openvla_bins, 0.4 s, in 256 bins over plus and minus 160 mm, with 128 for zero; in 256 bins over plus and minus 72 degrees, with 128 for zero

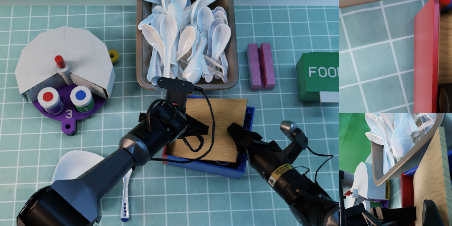R 144 40 954, -51 -59 63, 50 40 77, 29. L 17 24 1014, 11 4 99, 98 18 -11, 0. Camera 1034, 0 -33 -94

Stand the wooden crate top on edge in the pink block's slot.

128 128 128 128 128 128 0 128 128 128 128 128 128 0
